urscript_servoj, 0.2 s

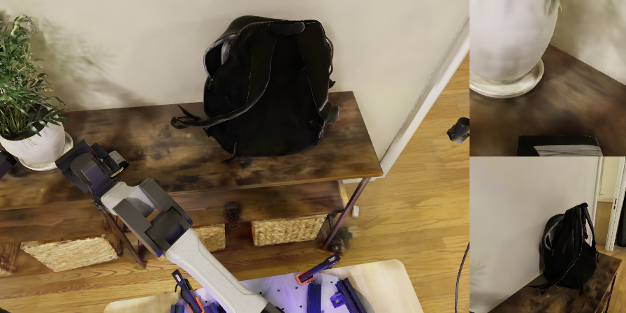R joints 40 168 120 24 12 -7, 557 405 51, 83 40 -40, 51 -84 20, 70. Camera -70 93 999, 54 -9 -84, -16 -99 1
servoj([0.6899, 2.9282, 2.0938, 0.4151, 0.2172, -0.1271])
rq_move(13)

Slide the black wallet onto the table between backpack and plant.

servoj([0.6870, 2.9848, 2.1206, 0.3845, 0.2116, -0.1219])
rq_move(10)
